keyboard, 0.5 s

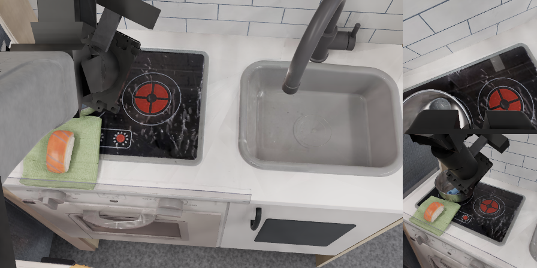R -138 572 317, 10 82 56, 90 17 -41, 4. Camera 675, 0 91 40, 100 0 0

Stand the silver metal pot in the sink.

> d31 r33 s7 x4
